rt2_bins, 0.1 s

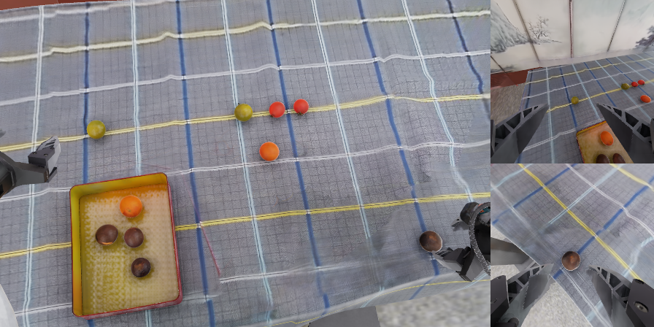R 260 -368 60, 30 30 -91, 71 -71 0, 58. L 460 301 239, 78 -21 -59, -27 -96 -1, 79. Camera 89 15 901, 40 -5 -92, -13 -99 0

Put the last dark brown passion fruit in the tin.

0 129 129 126 128 128 128 83 128 128 128 128 128 128 0
